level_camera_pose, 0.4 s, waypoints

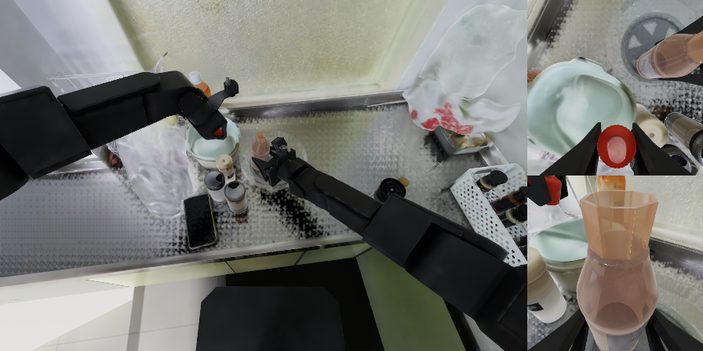R -8 565 389, -68 26 68, 71 0 71, 51. L -117 480 403, 28 94 19, 60 -2 -80, 29. Base. Camera 639, 0 87 49, 100 0 0
R498641347432526568571500571051 L471620351528594519560498420029 B500500500

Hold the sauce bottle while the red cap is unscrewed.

R498642347432526568571500571009 L464633360517598512563498423000
